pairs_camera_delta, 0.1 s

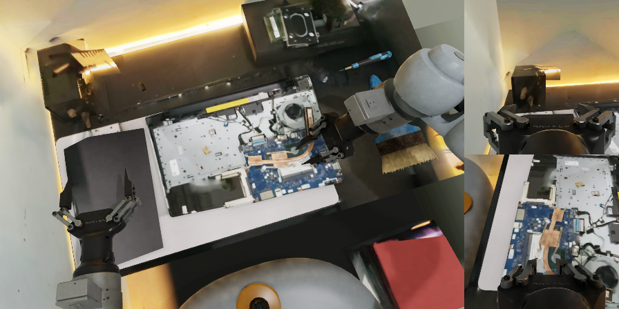R 149 2 742, -46 37 81, -35 -91 22, 32. L -249 35 654, -17 -86 49, 98 -17 5, 102. Camera 749, -1 -23 -97

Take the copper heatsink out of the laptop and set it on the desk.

R: position x=-2 y=+1 z=+4 rotation rx=+0.0 ry=-0.1 rz=+0.1 grip=-1
